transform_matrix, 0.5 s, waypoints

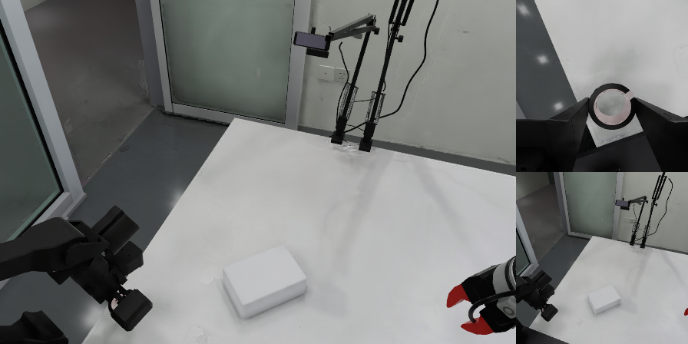R 157 -53 63, 23 -8 -97, -33 -94 0, 50. Camera -195 -447 809, 72 25 -65, 35 -94 3
matrix: 0.914 -0.331 0.234 0.157 -0.321 -0.944 -0.080 -0.053 0.247 -0.002 -0.969 0.063; gripper: 0.050

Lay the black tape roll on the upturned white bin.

matrix: 0.910 -0.344 0.230 0.166 -0.334 -0.939 -0.082 -0.059 0.244 -0.002 -0.970 0.072; gripper: 0.030
